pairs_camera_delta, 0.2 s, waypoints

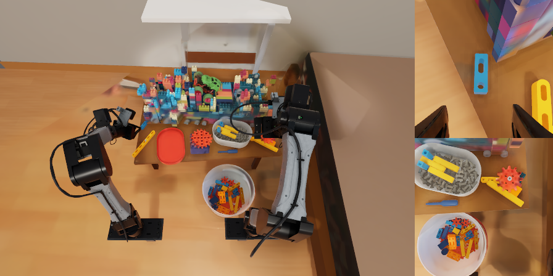R 218 -30 740, -1 3 100, 100 -2 1, 98. L -351 -52 1046, 33 -20 92, 91 32 -25, 48. Camera 1233, 0 -50 -86

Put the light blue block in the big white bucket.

R: position x=+0 y=+0 z=+0 | L: position x=+0 y=+0 z=+0 rotation rx=+0.5 ry=-0.4 rz=+0.2 grip=-1
